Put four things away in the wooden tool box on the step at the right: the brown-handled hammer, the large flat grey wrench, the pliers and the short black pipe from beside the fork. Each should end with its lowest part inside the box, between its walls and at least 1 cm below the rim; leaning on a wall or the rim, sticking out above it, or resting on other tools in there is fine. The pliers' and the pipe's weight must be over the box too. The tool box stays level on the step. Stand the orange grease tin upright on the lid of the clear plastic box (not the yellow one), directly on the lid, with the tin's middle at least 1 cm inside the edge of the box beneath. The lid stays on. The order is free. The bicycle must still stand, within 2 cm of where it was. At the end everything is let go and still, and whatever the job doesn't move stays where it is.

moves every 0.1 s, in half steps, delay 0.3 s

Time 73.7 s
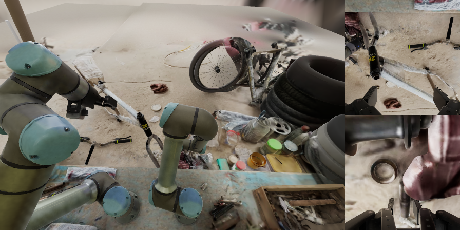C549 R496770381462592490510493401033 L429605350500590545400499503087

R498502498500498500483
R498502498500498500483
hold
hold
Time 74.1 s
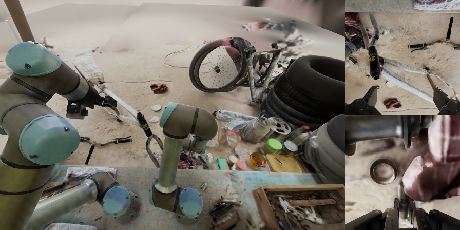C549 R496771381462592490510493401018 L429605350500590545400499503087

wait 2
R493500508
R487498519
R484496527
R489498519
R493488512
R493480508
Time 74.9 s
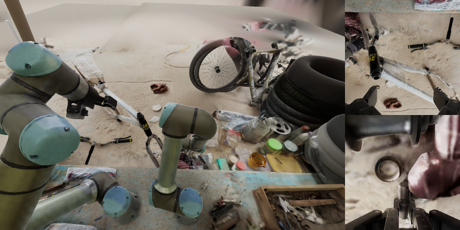C549 R495770383462592490511493401018 L429605350500590545400499503087

R493468512
R493468512
R493468512
R493468512
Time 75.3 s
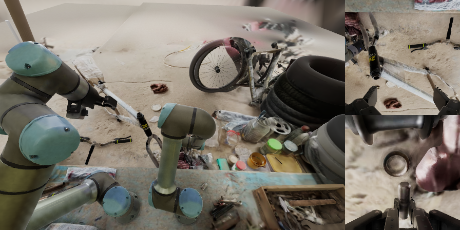C549 R493768385462592489511493401018 L429605350500590545400499503087

R493468514
R493468514
R493468514
R493466512
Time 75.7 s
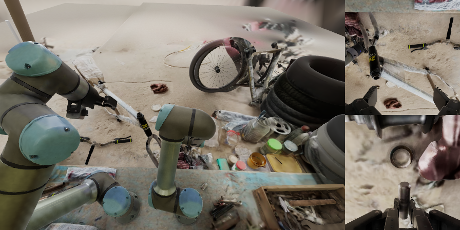C549 R492763387462592489511493401018 L429605350500590545400499503087

R493466512
R495478508
R498490506
hold
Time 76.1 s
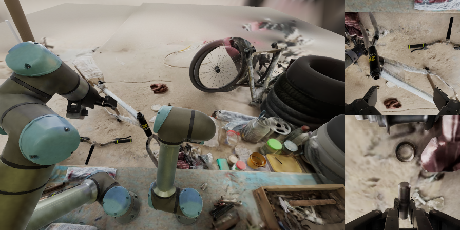C549 R491757389462592489511493401018 L429605350500590545400499503087

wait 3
R510496505500506500490
R543486519498520498490
R595470538498540496490
R649454551498560492490
R698440552497578490490
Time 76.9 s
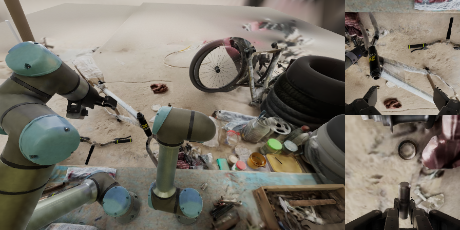C549 R492755391462592490509493401018 L429605350500590545400499503087

R735428542497592490490
R766418522495602490490
R784410495495608490490
R790406464496612492490
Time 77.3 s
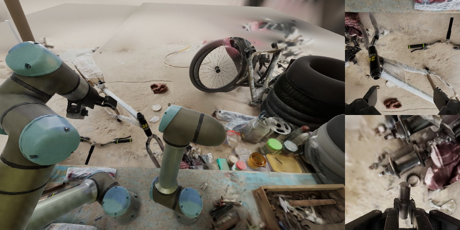C549 R519747399465594503470492405018 L429605350500590545400499503087

R784406430498614492490
R765408404500610494490
R737412385500602494490
R701420379502590496490
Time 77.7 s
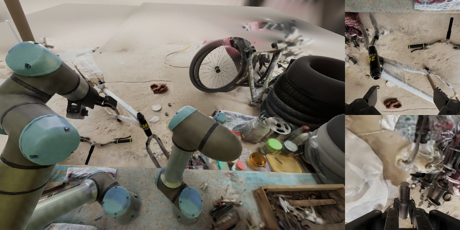C549 R570731397478595520417493445018 L429605350500590545400499503087

R661434386500576498490
R616450405502558498490
R570468438500538498490
R530484472500516498490
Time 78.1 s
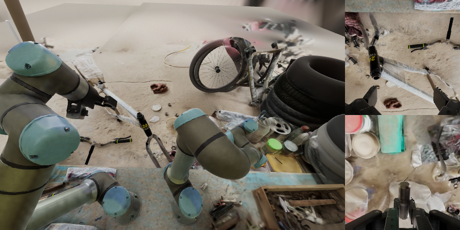C549 R611716378497596528400495504018 L429605350500590545400499503087

R508496494
hold
hold
hold
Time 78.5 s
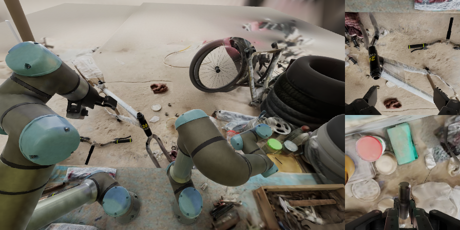C549 R623710367504596528403496526018 L429605350500590545400499503087

R527498488500510500490
R606488459502530500490
R711476407504562498490
R801466339506588496490
R711478375504564498490
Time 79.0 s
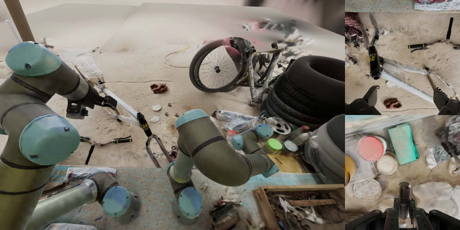C549 R626710366505596528404496529018 L429605350500590545400499503087

R726480324504572498490
R740482261506584496490
R717482280504576496490
R678488265506572496490
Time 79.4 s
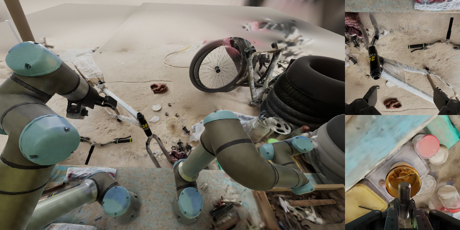C549 R668705344518595526425496566018 L429605350500590545400499503087

R653492248506572496490
R636492271506564494490
R583500321504546496490
R547500383504528496490
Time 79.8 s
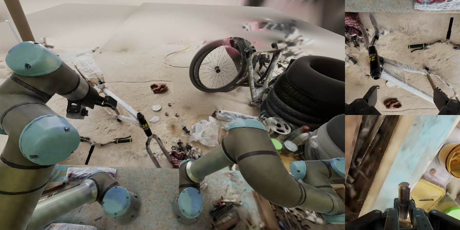C549 R699702312529594519455496589018 L429605350500590545400499503087

R542498399504524498490
R509504477502506500490
hold
hold
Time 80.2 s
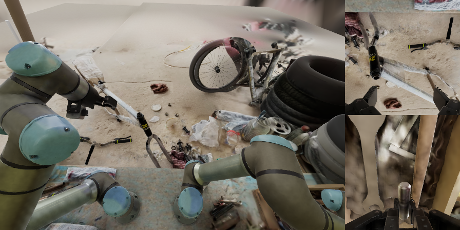C549 R722701270538592509492493599018 L429605350500590545400499503087

hold
R498514502
R498526502
R498534502
R500534502
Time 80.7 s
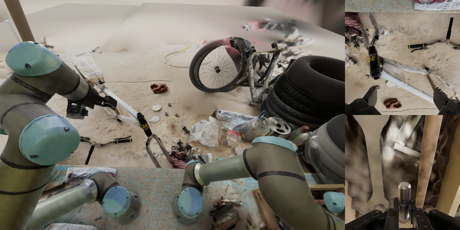C549 R722701268539592509494493600018 L429605350500590545400499503087

R500532502
R500534502
R500534502
R500534500
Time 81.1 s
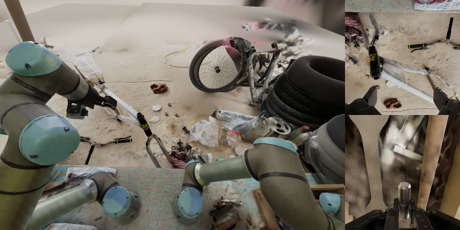C549 R722706268538592509494493600018 L429605350500590545400499503087

R500534500
R500532502
R500526502
R500518502
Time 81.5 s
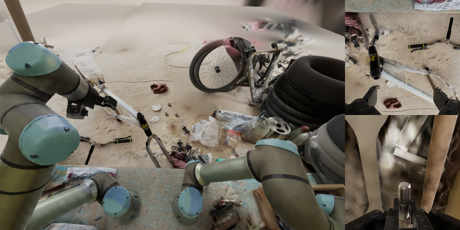C549 R722712268538592509494493600018 L429605350500590545400499503087

R498510502500500500518
R498506502500500500518
R500504500500500500518
R500502500500500500509
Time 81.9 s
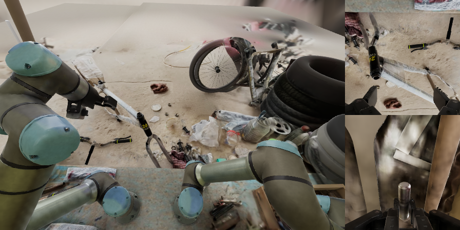C549 R722716268538592509494493600018 L429605350500590545400499503087

hold
hold
R500488500
R500476500
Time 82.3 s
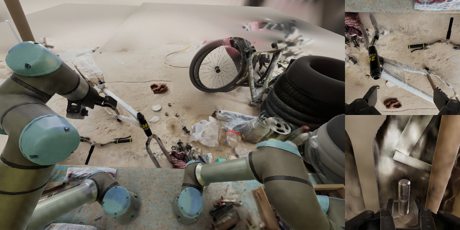C549 R722717268538592509494493600035 L429605350500590545400499503087

R500464500
R502458500
R502460500
R502460500
R500472500
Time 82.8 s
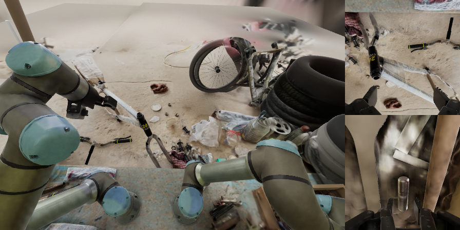C549 R722714268538592509494493600035 L429605350500590545400499503087

R500472500500500500540
R500470500500500500540
R502462500500500500540
R502460500500500498538
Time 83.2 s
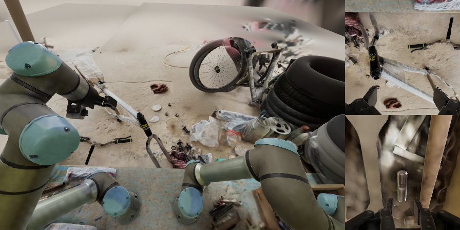C549 R722708268538592509494493600036 L429605350500590545400499503087

R502460500500500498525
R500460500500500498512
R500460500
R500460500
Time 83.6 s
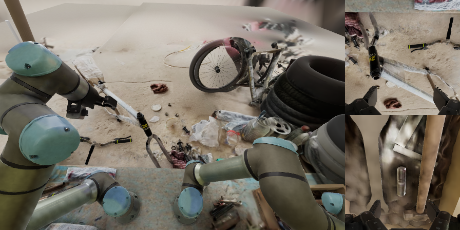C549 R722703268538592509494493600081 L429605350500590545400499503087

R500472500
R500484500
R500494500
R500496500
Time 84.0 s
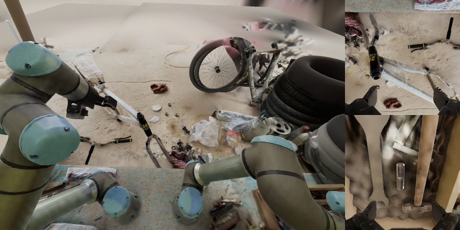C549 R722697268538592509494493600088 L429605350500590545400499503087

R500496500
R500496500
hold
hold
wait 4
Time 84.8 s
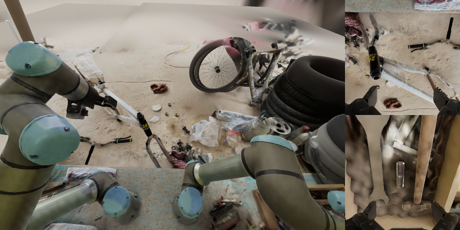C549 R722696268539592509494493600088 L429605350500590545400499503087

hold
hold
hold
hold
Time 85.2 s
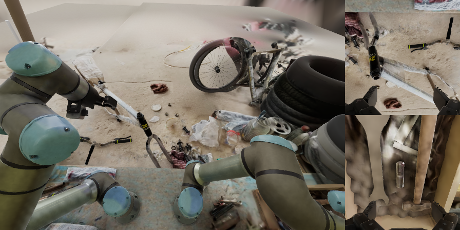C549 R722696268539592509494493600088 L429605350500590545400499503087

hold
hold
hold
hold
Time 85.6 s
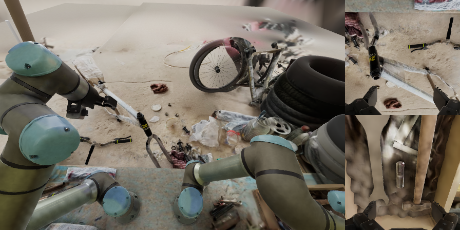C549 R722696268539592509494493600088 L429605350500590545400499503087

hold
hold
hold
hold
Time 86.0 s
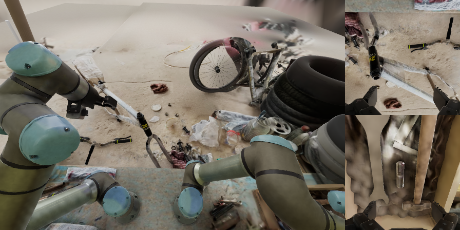C549 R722696268539592509494493600088 L429605350500590545400499503087

done
